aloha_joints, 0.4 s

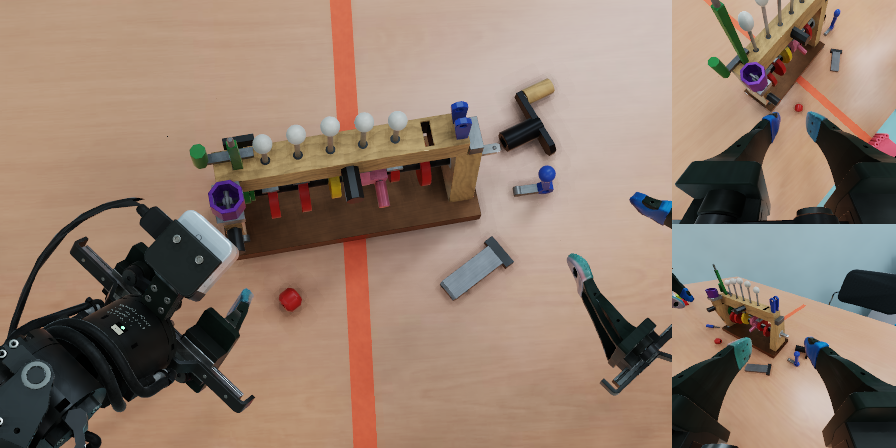R joints -16 42 -17 70 13 25 48, 254 -192 157, 78 61 -10, 62 -78 7, 59. L joints 15 -37 18 107 -24 -21 32, 241 98 129, 50 -51 -70, -72 -69 -1, 29. Camera 40 25 918, 30 -2 -95, -6 -100 0
[0.256, -0.651, 0.306, 1.861, -0.410, -0.365, 0.561, 0.31, -0.282, 0.729, -0.291, 1.223, 0.229, 0.438, 0.831, 0.64]

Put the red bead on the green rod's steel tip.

[0.199, -0.592, 0.423, 1.673, -0.269, -0.431, 0.407, 0.32, -0.282, 0.729, -0.291, 1.223, 0.229, 0.438, 0.831, 0.65]
